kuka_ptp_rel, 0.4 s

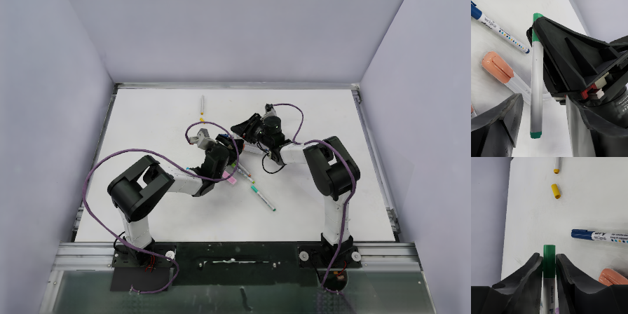R joints 26 118 62 39 -14 58, 456 2 93, 72 64 -29, 10 -50 -86, 11. L joints -45 105 44 42 -28 -73, 377 5 100, 93 -25 -28, 13 -49 86, 47. Camera -164 13 954, 50 -1 -87, 0 -100 1

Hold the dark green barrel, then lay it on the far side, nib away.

R: PTP_REL {A1 0.00, A2 0.00, A3 0.00, A4 -0.19, A5 0.00, A6 0.00}
R: GRIP(0.0)
L: PTP_REL {A1 0.00, A2 -0.06, A3 -0.01, A4 -0.04, A5 0.01, A6 0.01}
L: GRIP(46.9)
